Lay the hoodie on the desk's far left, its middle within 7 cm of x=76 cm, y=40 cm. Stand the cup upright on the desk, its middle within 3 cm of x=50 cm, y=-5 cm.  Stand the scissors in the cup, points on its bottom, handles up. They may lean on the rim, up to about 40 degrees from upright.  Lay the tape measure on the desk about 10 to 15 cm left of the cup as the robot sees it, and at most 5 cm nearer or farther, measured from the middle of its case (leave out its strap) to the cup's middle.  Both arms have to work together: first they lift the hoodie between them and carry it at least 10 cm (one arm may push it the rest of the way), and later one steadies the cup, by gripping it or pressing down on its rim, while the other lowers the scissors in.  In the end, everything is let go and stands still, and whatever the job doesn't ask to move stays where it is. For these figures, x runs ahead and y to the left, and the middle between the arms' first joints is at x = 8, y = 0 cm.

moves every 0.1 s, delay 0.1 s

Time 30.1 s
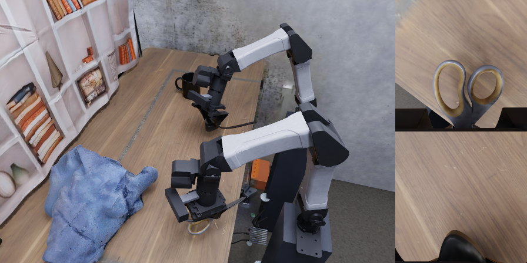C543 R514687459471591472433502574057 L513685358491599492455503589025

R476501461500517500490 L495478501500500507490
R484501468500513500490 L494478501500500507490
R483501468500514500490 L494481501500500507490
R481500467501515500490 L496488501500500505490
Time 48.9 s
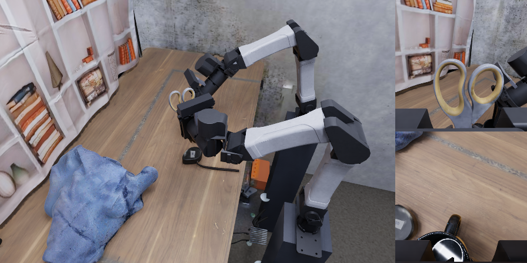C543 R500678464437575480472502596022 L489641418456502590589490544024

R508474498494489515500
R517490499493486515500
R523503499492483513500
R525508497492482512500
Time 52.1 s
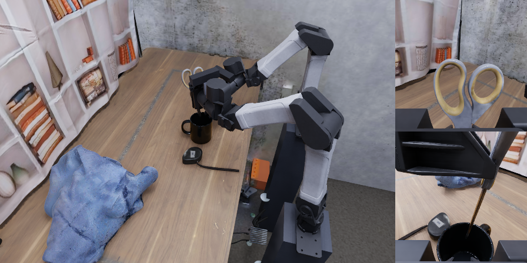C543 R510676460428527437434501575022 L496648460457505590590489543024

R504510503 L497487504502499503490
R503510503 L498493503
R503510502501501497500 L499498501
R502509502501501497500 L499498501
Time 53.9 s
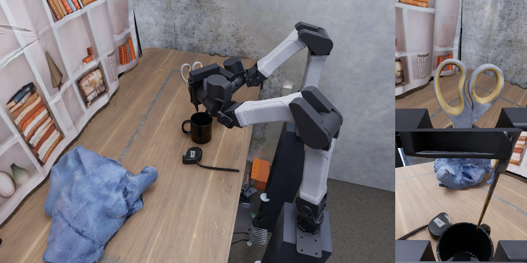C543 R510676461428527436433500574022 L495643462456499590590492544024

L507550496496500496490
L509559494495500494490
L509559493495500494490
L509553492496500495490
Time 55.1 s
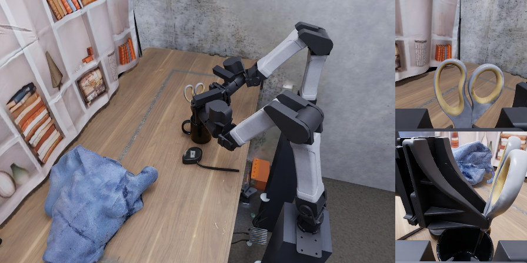C543 R510676461428527436433501574022 L497665462457498590590493543024

L507525494497499496490
L506525494497500497490
L506525493496500496490
L506523493496500496490
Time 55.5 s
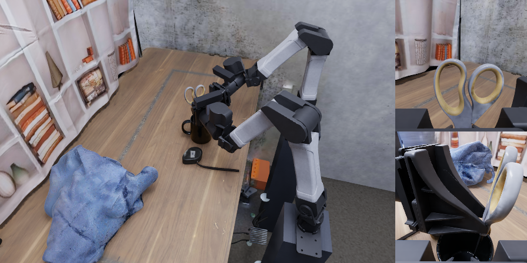C543 R510676461428527436433501574022 L497667462457498590590493543024

L506519493497500496490
L506518493497500496490
L506518493497500496490
L506517493497500496490
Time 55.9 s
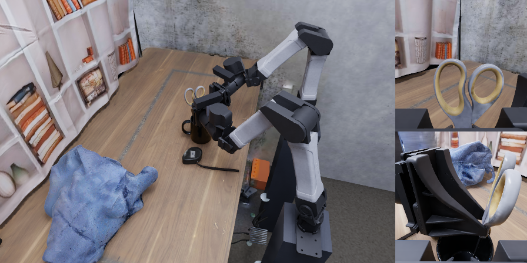C543 R510676461428527436433501574022 L497669462457499590590492543024

L505514495497500497490
L502507497
L501503498
L501502498
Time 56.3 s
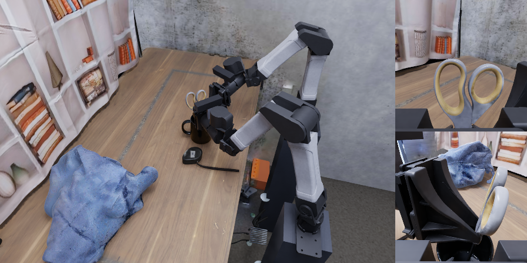C543 R510676461428527436433501574022 L499672460457502590590491543024

L500501499
hold
L499498499
L499498500
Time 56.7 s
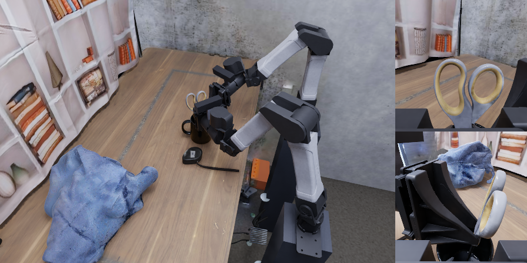C543 R510676461428527436433501574022 L499673460457503590590491543024

L499498500
L500498500
L500498500
hold
L499498500
L500498500500500501524
L500497500500500501524
L500497500501500501523
L500497500
L503495494
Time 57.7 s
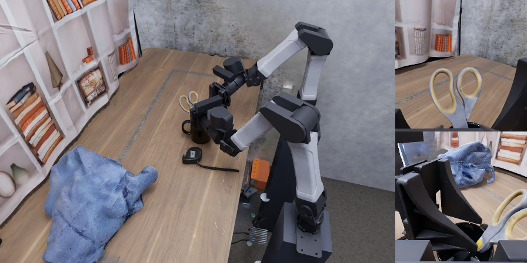C543 R510676461428527436433501574022 L499673460457503590590491543049

L505494489
L509490483
L510483479
R497494498 L513477472
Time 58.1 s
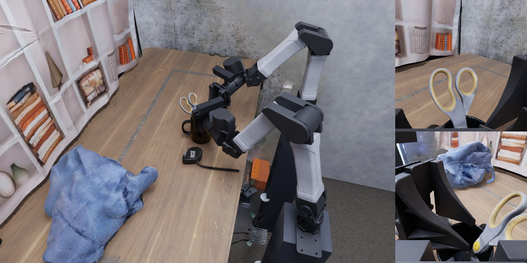C543 R510676461428527436433501574022 L501673457456503590589491544048

R495488496 L517476468
R494487496 L514482476
R493480496 L515482476
R491472496 L518484473
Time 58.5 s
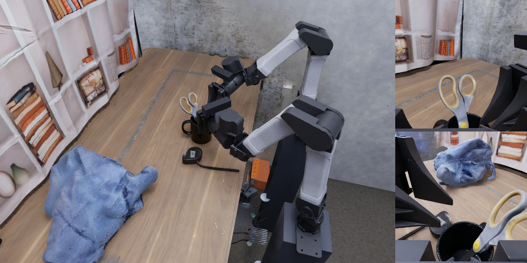C543 R510676461430530436433503574022 L504665448455501589589491545048

R491471496501502503500 L516487477
R493458497501502505500 L515482476
R494445498500501507500 L518483473
R493443498500500509500 L516488477
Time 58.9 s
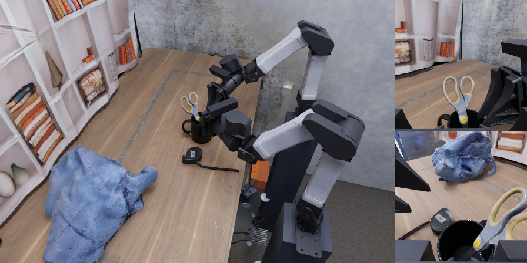C543 R512676461431537438436509576022 L509660438455502589589491545048

R498436505500500512500 L511490489
R503430511500499515500 L507499497500503499500
R505425514500499517500 L505506498499502497500
R498432508500498518500 L504505498
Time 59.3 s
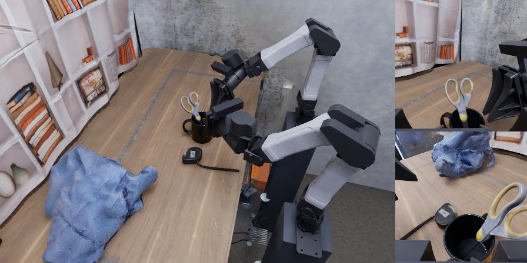C543 R516671465431540439438511578022 L511656435456501590589492544048

R499438504500496517500 L504503499
R501443503500496515500 L504503499
R502443505500496515500 L503502499
R501441503501496516500 L502500499
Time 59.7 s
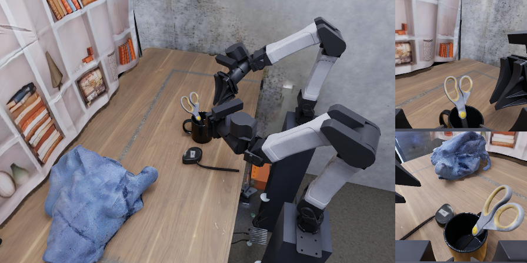C543 R519668468431539439438512578022 L511657435456502590589491544048

R499443502501496516500
R497444501501496517500
R497445501501496517500
R498446501501496516500
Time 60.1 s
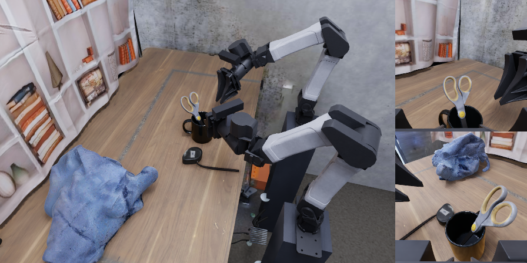C543 R521666470430538439438511578022 L512657435457502590590491543048

R499447500501496515500
R497448499502496515500
R494448498502496516500
R492449497502496516500
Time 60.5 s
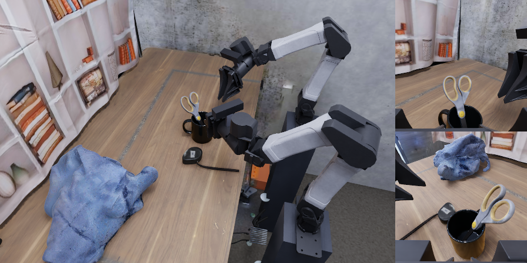C543 R523665471431538438438512577022 L512657435457502590590491543048

R492450497502497515500
R492451497502497515500
R492451497502497515500
R494458497501497513500
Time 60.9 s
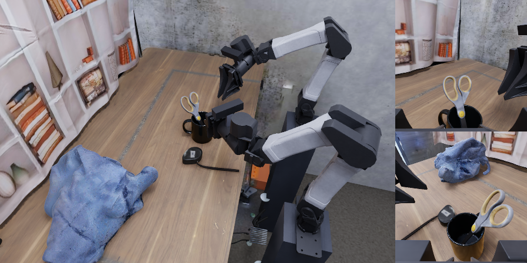C543 R522661471430536438437509577022 L512657435457502590590490543048

R496473497500498509500
R499490498500499503500
hold
hold
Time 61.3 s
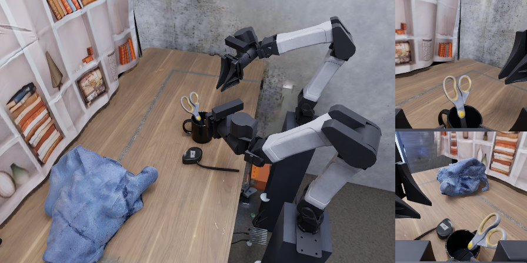C543 R521652471428529437434501575022 L512657435457502590590490543048

hold
hold
hold
hold
hold
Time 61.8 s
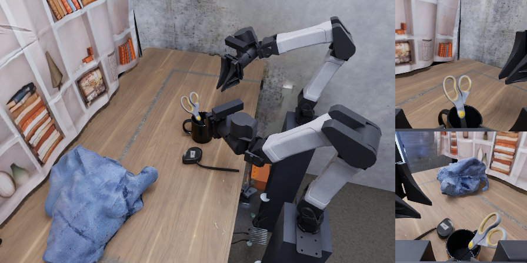C543 R521652471428529437434501575022 L512657435457502590590490543048

hold
hold
hold
hold
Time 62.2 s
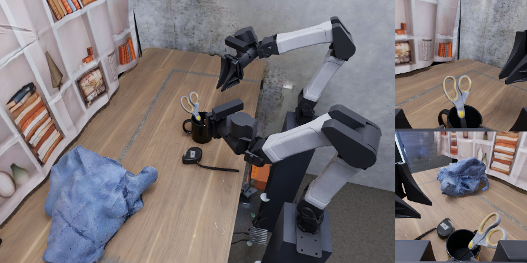C543 R521652471428529437434501575022 L512657435457502590590490543048

hold
hold
hold
hold
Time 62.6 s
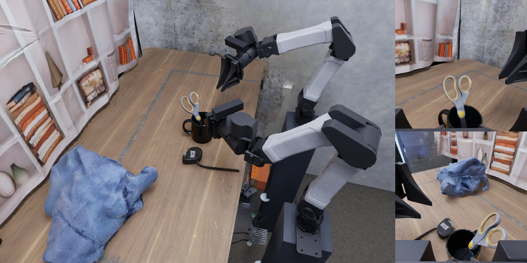C543 R521652471428529437434501575022 L512657435457502590590490543048

done
